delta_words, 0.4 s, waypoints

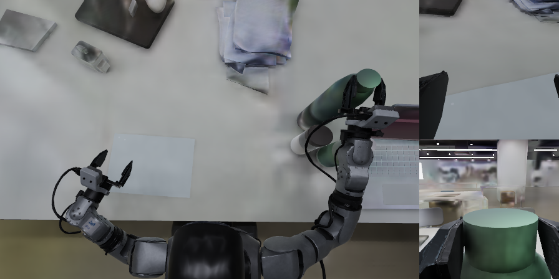R 358 514 246, 11 -27 96, 99 0 -11, 55. L -276 692 91, 38 27 89, 93 -5 -38, 80. Camera 850, -1 98 21, 100 1 0

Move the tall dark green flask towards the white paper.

R left 2 up 22 away 2 tipnear 1 close 41
